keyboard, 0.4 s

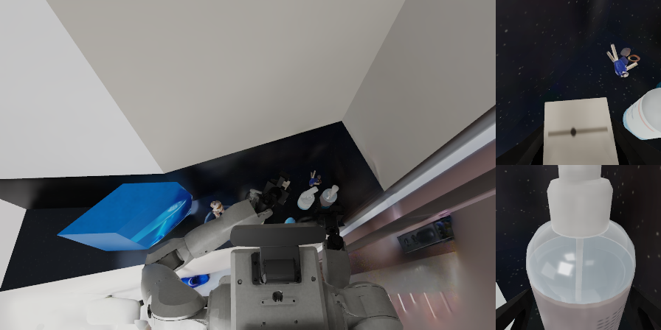R 375 1226 412, 4 16 99, 100 1 -4, 80. L 154 1133 451, 45 61 65, 83 -2 -56, 50. Camera 1301, 0 90 44, 100 0 0

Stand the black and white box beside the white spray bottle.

R> a22 r25 s47 k2 q5 L> d6 f3 s26 e8 x4
